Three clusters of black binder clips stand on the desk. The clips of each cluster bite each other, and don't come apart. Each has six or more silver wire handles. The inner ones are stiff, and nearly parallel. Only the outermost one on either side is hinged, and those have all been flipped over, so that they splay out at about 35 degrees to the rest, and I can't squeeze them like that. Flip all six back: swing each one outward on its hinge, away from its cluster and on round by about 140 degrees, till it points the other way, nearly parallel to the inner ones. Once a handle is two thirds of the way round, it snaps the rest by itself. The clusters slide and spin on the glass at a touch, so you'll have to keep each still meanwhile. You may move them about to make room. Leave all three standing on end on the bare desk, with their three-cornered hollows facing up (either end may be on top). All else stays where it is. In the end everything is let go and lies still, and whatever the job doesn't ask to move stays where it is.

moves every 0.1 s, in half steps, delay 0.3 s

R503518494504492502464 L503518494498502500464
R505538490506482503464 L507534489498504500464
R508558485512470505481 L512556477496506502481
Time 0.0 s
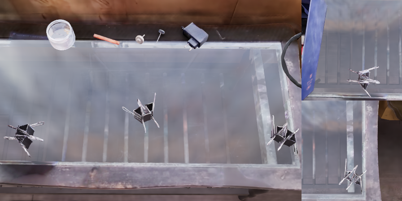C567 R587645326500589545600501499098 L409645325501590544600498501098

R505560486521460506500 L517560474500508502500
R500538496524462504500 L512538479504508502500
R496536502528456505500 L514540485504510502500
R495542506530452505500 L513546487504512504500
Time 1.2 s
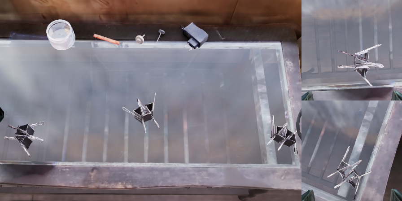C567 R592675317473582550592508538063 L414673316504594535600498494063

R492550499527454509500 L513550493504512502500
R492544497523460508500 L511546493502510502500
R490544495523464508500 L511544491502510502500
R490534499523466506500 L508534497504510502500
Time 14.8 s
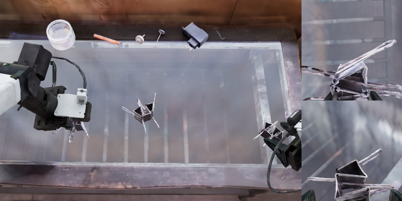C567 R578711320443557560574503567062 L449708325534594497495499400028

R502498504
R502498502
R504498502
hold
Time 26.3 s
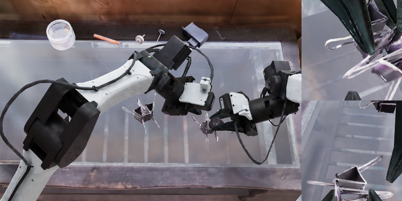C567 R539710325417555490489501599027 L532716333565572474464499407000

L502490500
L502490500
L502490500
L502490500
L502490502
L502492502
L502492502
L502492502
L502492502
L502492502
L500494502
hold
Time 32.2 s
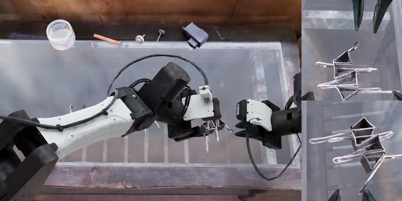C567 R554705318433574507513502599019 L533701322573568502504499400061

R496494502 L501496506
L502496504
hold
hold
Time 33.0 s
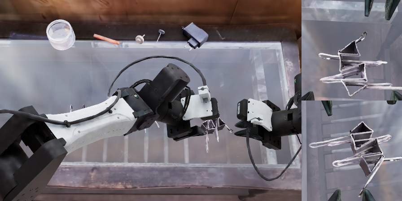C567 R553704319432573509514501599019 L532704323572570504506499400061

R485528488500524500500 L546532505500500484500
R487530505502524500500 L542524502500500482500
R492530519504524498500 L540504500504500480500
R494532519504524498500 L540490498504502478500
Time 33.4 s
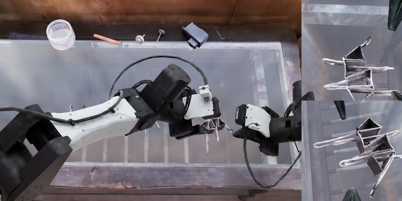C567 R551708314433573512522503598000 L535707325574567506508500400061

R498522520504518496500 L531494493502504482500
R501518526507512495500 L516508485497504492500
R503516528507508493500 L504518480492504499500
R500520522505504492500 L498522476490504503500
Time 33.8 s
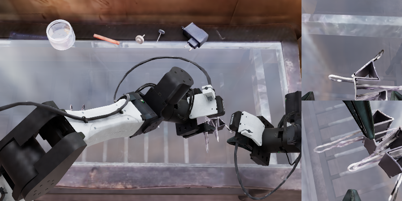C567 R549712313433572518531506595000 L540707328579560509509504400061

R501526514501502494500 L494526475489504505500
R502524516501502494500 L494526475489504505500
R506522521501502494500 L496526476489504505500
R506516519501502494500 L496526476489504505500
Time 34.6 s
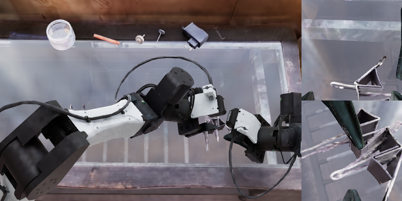C567 R549715317433571522534504594000 L540707328580560509509504400061

R507508515503500494500 L496516483494502503500
R505506513 L495510489
R505502511 L496506496
R503500506
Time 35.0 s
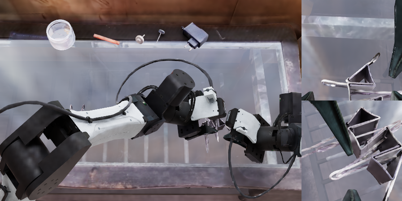C567 R549716317434572522534503594000 L540709325579561506507500400061

hold
hold
hold
hold
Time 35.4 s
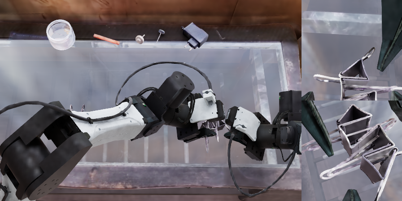C567 R549716319435573522535502594000 L539710325578562505507499400061

L500498502502500500460
L500498502502500500460
L500498502502500500474
L500498502502500500491
L500498502502500500491
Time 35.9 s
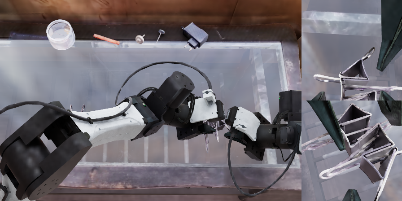C567 R549716319435573522535502594000 L539710325579562505507499400027

L500500502500500500491
R516504520497486492500
R532508539496472483500
R525510553495462485500
R514510544497456490500
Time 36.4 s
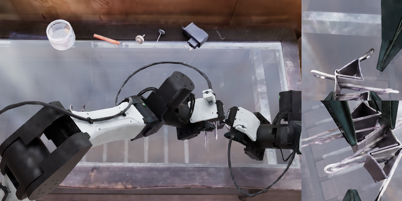C567 R549716319435573522533502594000 L539710325579562505507499400027

R496508524494452495500
R487506511492450501500
R478504504491450505500
R468504495489448509500
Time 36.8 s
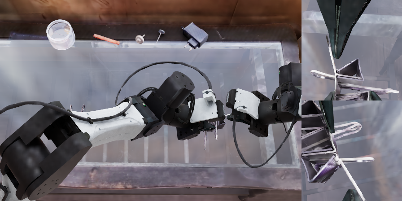C567 R552717333437577511514498599000 L539710325579562505507499400027

R471478487491462511500
R480452484491478513500
R496424479493492513500 L502498500500500500514
R508408481493498513500 L502498500
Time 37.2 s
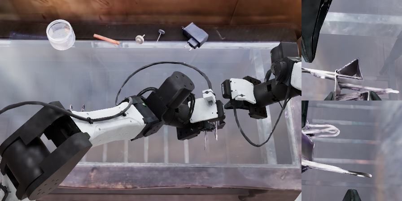C567 R550718340436576496490497599000 L539710325579562505507499400027

R510416481495500512500
R508436481495502510500 L504480502504500496523
R498460478493502507500 L506462505507500493523
R492476475491500505500 L507432507509500489512
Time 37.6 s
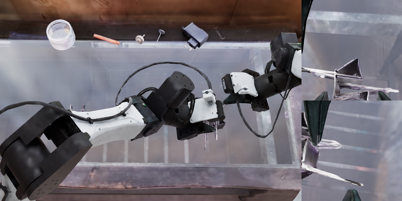C567 R550709340433574494487496599000 L539711325578562505507499400039

R494478479493500505500 L509404509514500483500
R494478481493502505500 L509402509514500483500
R494478483495502506500 L511378509516500478500
R495480487496502504500 L509370507518500478500
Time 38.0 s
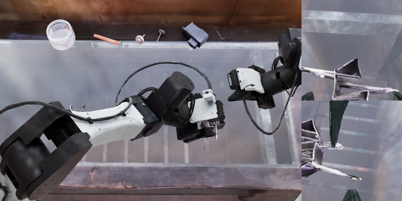C567 R551706340433574493487497599000 L539710325578562505507499400062

R497486490 L508388505516500482500
R479482492496496504540 L477412510511498487500
R460476494498492502540 L446436517507496495500
R450466499500490502540 L424454516504496500500
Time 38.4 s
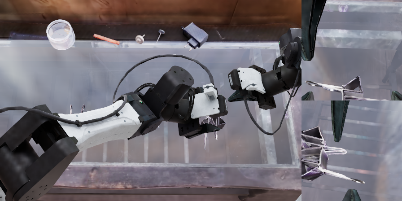C567 R551703338431572493487497599000 L540698325583556508507504400062

R438462502502486502523 L407466523501494506460
R435464503502488502515 L405472521501496506460
R437470504500490502500 L410478513501498506475
R435478503500490502500 L411482509501500506495
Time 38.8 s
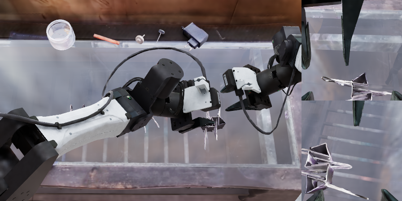C567 R544700337431571488481498598058 L532693329582556511511505401044

R433482505500490502500 L409486507501500508500
R435486505500490500500 L411486507501500506500
R433494505498490500500 L409488507501500508500
R431502505496490500500 L409490507501500508500
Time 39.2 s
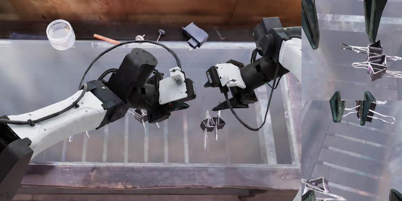C567 R534695337431571484473496596061 L518693332578561513514504401019

R433512505494492501500 L413492505501500508500
R431520505492492499500 L411494503501500508500
R429524507494492499500 L411496501499502508500
R429524511496490500500 L413496501499502506500
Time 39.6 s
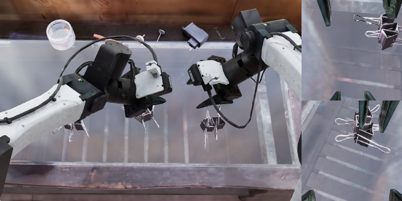C567 R523691336432570480466494594061 L504694336574565515517503401019

R433524511498490502500 L418498500499502506500
R438526514498492502500 L428498495499502506500
R448526513498494500500 L439494492
R454526513 L451492491502504504500
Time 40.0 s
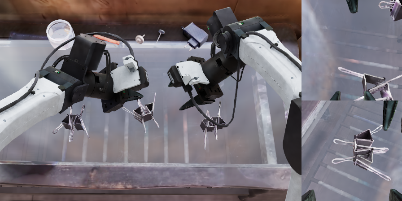C567 R512692335433570474460495591061 L490696340571569516519503402019

R465524512500498500500 L465488488
R477532512496500500500 L480494484500504500500
R486538515 L490496483498504500500
R490544515494500497500 L493500485
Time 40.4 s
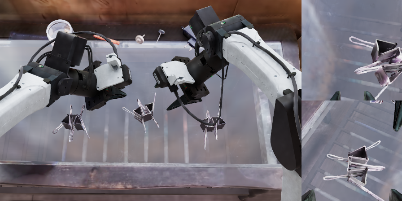C567 R506693335434569471456496590061 L482698341568572515520502402019

R491544513494500497500 L493504485496502500500
R491542513 L493508487
R493540509494500497500 L493512487494502499500
R493540509 L493518485492502499500
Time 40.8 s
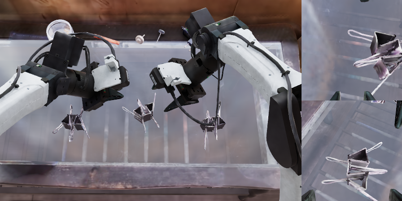C567 R505696335435569469456498590061 L481699340567572515519502402019

R493536509 L493516487492502499500
R493532509 L493512487494500499500
R493528511 L493506489
R493528511 L495504489
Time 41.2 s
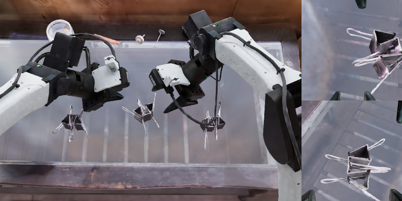C567 R505698335435569468456501590061 L481700340567573513518501402019

R493528511 L495502489
R493528511 L495502489
R493522509 L495500491
R493510507 L497498494
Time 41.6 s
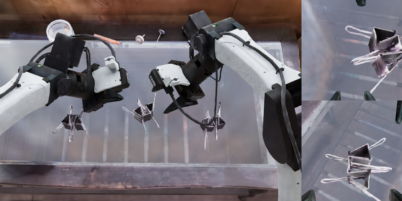C567 R505699335435569467456501590061 L481701340567573513518500402019

R495500506 L498494498
R496496502 L500494498
R498500498 L500494498
L500494500
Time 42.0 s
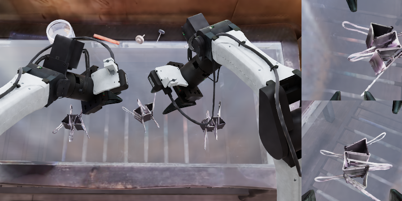C567 R504702336435569467456501590061 L480702339567573512519499402019

L500494500
L500492500
L500494502
L500494502
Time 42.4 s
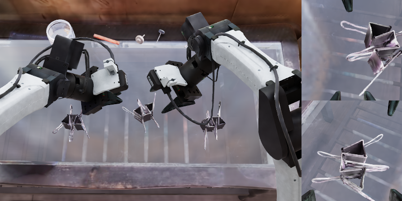C567 R504702336435569468456501590061 L480702338567573511518498402019

hold
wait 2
R487506493498504502500 L505506509500510500482
R473512487495508506500 L511514515500520500482
R465524484495512510500 L514524520500528500495
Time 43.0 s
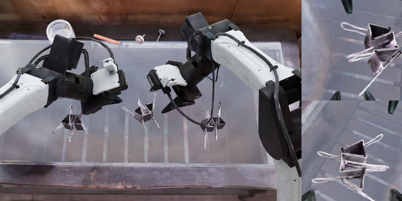C567 R504702336435569468456501590061 L480701338567573512518499402019

R463524490497514514500 L515540516498532500500
R465510507504510519500 L510556503496532502500
R466494521510508521500 L508558497496530502500
R469486525514504520500 L508554497498526500500
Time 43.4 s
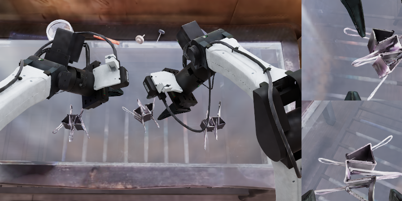C567 R501708332434567466460507591061 L482702342569572506509500400000

R476490518510502517500 L508544499498520500500
R485492507505500511500 L510538499498512500500
R492494499499500506500 L510532499498508500500
R499496492 L512532499
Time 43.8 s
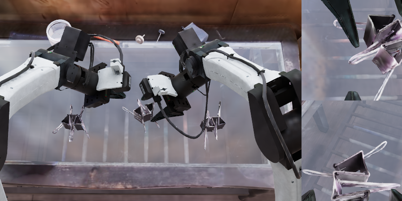C567 R497710334428563470462501593061 L482709341569573497496500400000

R501498490496500500500 L513534495496504500500
R501498490 L513534491
R501496494 L514530485
R501496494 L510530483494502501500
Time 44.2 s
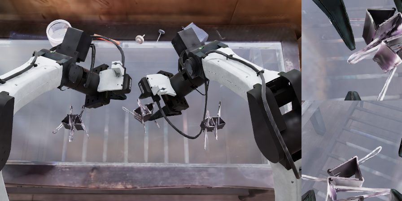C567 R496709334427562470462500593061 L483710342569573497494501400000

R500496496 L510528483492502501500
R500496496 L509522487494502501500
R500496496 L509522489494502501500
R500496496 L509522489494502501500
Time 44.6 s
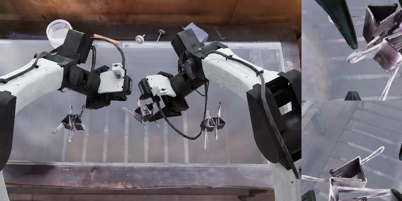C567 R496710334428562470462501593061 L483711341569572497494501400000

R500496496 L507522489494502501500
R500496496 L507522489494502501500
R500496498 L503520492494500501500
R500494500 L500512496
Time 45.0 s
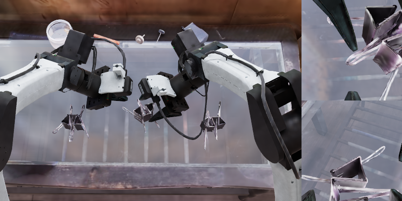C567 R497710334428562470462502593061 L484712341569572497493502400000

R498492502
R500494502
R500494502
R500494502
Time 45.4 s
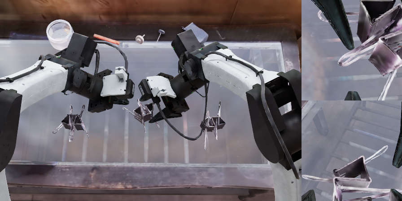C567 R497710333428562469462502593061 L484714340568573494493499400000

R500494502
R500494502
R500496502
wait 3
R500500500500500500460
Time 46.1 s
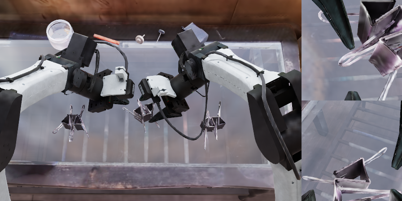C567 R497709333428562469462502593061 L484714340568573494493499400000

R500500502500500500460
R500500502500500500475
R500500502500500500490
R500500502500500500491
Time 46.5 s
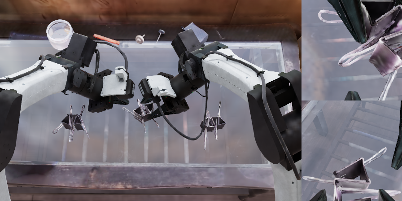C567 R497709333427562469462502593027 L484714340568573494493499400000

R500500500500500502491
L489500473499486508500
L477500445500474516500
L479494450502474516500
L502476460509468509500
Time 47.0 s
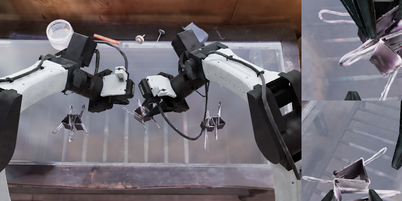C567 R497709333428562469462502593027 L484715340569573495494499400000

L521474472514460503500
L526482462512452501500
L535480471512448499500
L542474498517442494500
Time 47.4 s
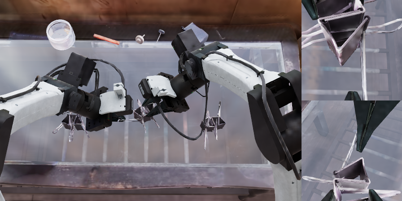C567 R497709333428562469462502593027 L482717326564577500507494400000

L547472513517438488500
L538452524520450484500
L527428529522462482500
R500500500500500498514 L507400533524476482500
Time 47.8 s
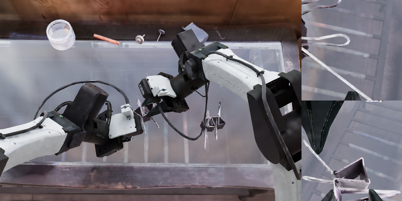C567 R496709333427561469462502593027 L488718314561578511526494404000

L489388525522484484500
L478400514517490490500
R502490504502500500522 L478430516511494495540
R499480506506500501522 L483454526506496499540
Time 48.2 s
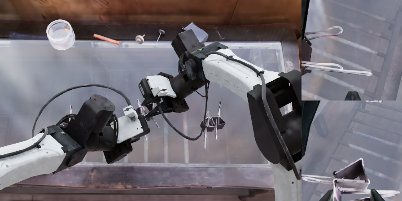C567 R496709333427561469462502593040 L492707315566572524536498407000

R497454508512500503512 L490464537506498499540
R495432510518500506500 L497458546510500497523
R497412510521500508500 L499464548512502497515
R497406510523502510500 L501472548512502497500
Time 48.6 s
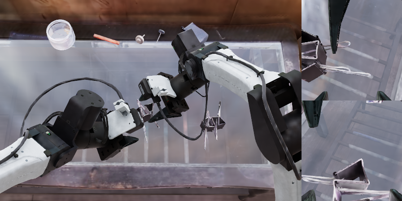C567 R496708333426561470462500593062 L489700316566570526538498408047

R517442530515502495500 L499478548512504497500
R535478552504504480500 L501478548512504497500
R537506552498504476500 L502476542512502497500
R549538551493506469460 L504476541513502495500
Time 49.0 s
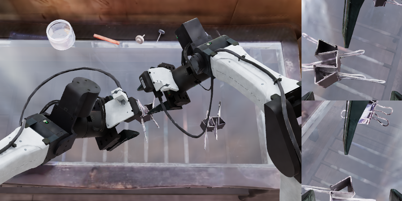C567 R495695335423560476462489592062 L488698321567569526538498407061

R553558536488504465460 L502478536513502495500
R547556535490502465475 L502480538512502497500
R540546526493502471495 L503478534512502497500
R531550511492500477500 L503482528512500497500
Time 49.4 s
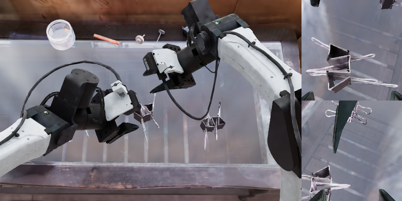C567 R499689344426565480464488593023 L488699325568569525536498407061

R522556500490500481500 L502490522508500499500
R516560502490500483500 L502496520508500501500
R514558503491500485500 L500498520508498501500
R512554503491500485500 L500494522508498501500
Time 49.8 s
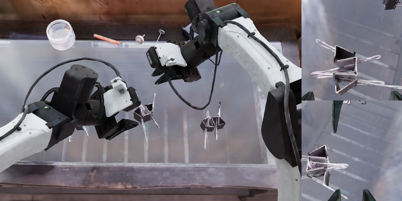C567 R503692347431569479464493593019 L488699327569569524535497406061

R512550503493500487500 L500492522508498501500
R512552503491500487500 L500496522508498501500
R512550503493500487500 L502494522508498499500
R512544505493500487500 L502488522510498499500
